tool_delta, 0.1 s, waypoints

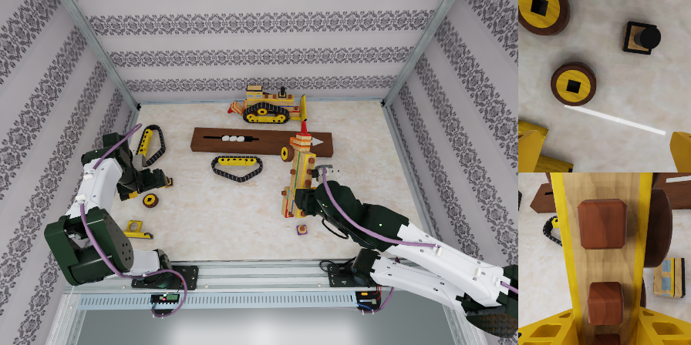R 122 648 303, -40 60 70, 91 33 23, 31. L -376 738 356, 2 99 15, 94 -7 34, 84. Camera 848, -1 87 49, 100 1 0

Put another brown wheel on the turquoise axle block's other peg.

R500500500500500500469 L512468520508485496501
